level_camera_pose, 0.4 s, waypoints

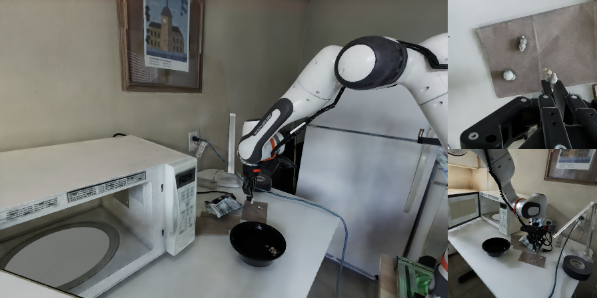R 140 458 855, 5 100 6, -44 8 -90, 10. Camera 522, 2 27 96, 100 -6 0
R535615464505600506456508410010

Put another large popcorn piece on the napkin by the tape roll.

R533625465502600504457505410010
